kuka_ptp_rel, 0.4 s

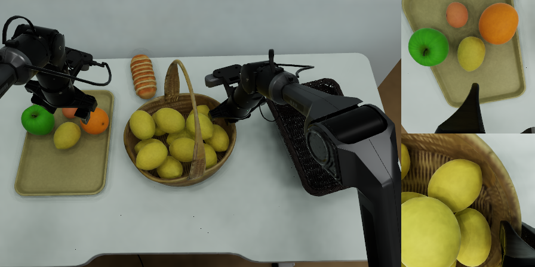R joints 20 138 -98 9 44 -9, 455 -97 69, 11 14 -98, 37 -92 -9, 8. L joints -8 118 -90 7 64 5, 413 270 172, 3 7 -100, -30 -95 -7, 70. Camera -1 6 849, 47 -3 -88, -2 -100 2

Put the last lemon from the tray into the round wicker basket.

R: GRIP(1.7)
L: PTP_REL {A1 0.53, A2 5.43, A3 4.11, A4 9.20, A5 -10.16, A6 1.19}
L: GRIP(71.0)
